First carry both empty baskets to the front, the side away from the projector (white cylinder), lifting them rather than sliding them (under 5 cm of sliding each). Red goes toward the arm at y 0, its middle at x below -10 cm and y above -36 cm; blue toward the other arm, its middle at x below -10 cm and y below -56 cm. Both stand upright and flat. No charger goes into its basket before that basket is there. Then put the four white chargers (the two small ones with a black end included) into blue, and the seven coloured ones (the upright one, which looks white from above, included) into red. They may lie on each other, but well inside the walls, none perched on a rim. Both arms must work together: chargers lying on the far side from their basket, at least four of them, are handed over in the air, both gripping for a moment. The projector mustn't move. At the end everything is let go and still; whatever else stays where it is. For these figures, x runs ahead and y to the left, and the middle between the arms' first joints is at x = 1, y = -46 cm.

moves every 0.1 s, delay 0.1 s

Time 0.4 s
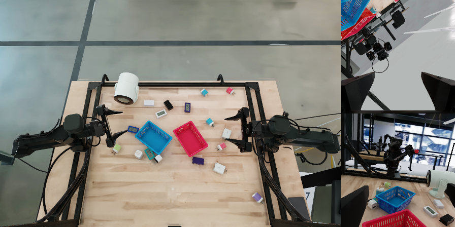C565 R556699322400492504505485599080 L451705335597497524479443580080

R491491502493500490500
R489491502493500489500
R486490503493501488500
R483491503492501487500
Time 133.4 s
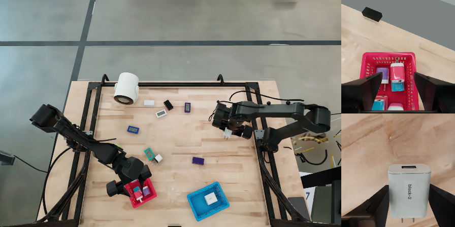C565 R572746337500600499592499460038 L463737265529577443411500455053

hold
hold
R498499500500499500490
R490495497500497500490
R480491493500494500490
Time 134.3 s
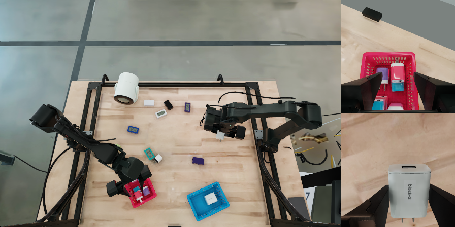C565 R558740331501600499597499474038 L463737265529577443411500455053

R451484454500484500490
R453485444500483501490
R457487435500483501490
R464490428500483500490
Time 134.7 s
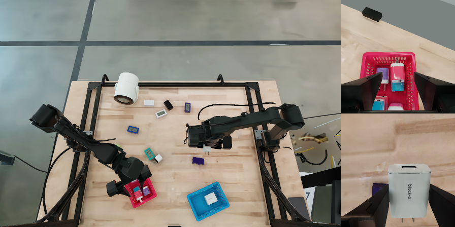C565 R539734312500600500600500497038 L463737265529577443411500455053

R472494423500482500490
R481497423500483500490
R490500425500485500490
R497502430500486500490
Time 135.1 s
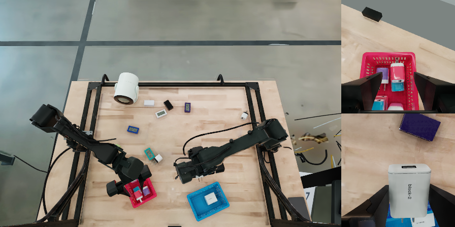C565 R529733281501600500598499521038 L463737265529577443411500455053

R503502438500488500490
R505503449500490500490
R506503463500493500490
R505502479500496500490
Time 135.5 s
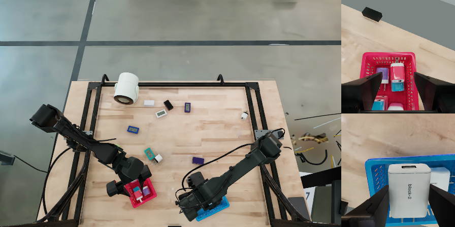C565 R530734258501600500593499536038 L463737265529577443411500455053

R502500492
hold
hold
hold
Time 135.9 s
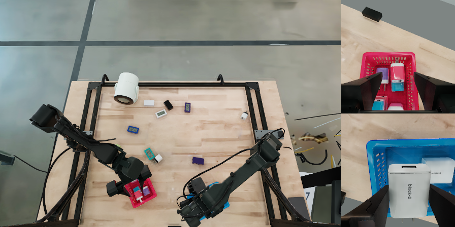C565 R530734254501600500592499539038 L463737265529577443411500455053

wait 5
R500506500
R500511500
R500514500
R500513500
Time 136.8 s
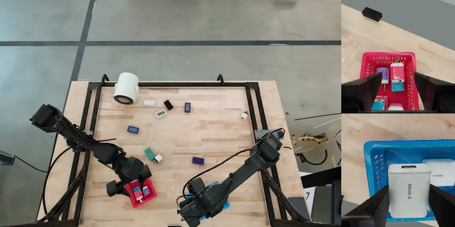C565 R530737254501600500592499539038 L463737265529577443411500455053

R500513500
R500514500
R500514500
R500513500
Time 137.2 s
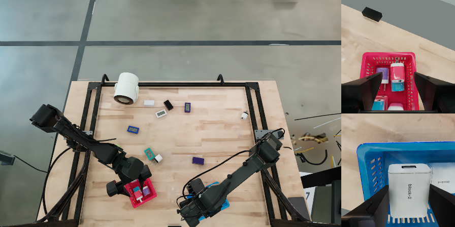C565 R530742254501600500592499539038 L463737265529577443411500455053

R500513500
R500514500
R500514499
R500514500
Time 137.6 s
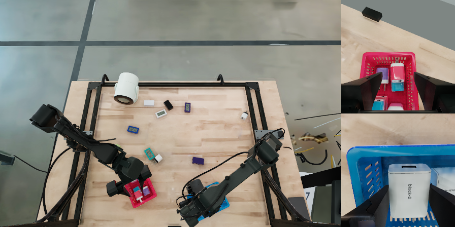C565 R530748254501600500592499539038 L463737265529577443411500455053

R500509500500500500514
R500504500500500500509
R500496500500500500508
R500490500
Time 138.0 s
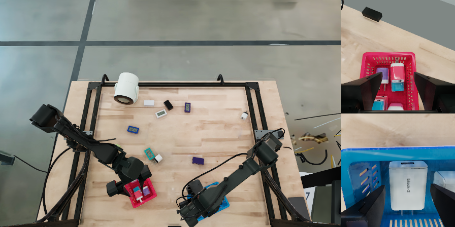C565 R530751254501600500592499539046 L463737265529577443411500455053

R500488500
R500487500
R501487501
R500487500
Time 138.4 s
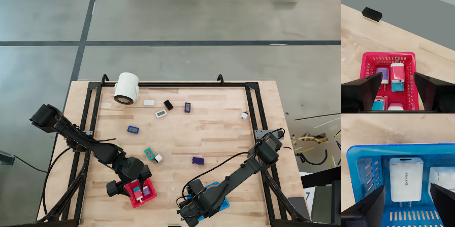C565 R530746254501600500592499539046 L463737265529577443411500455053

R500487500
R500488500
R500488501
R500488501
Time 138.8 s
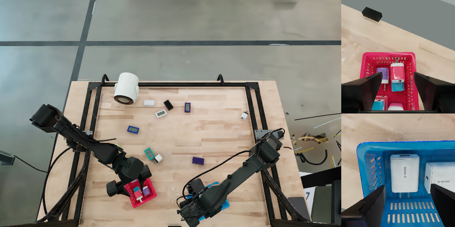C565 R531741254501600500592499539046 L463737265529577443411500455053

R500487500500500500508
R500487500500500500508
R500492500500500500506
R500497500
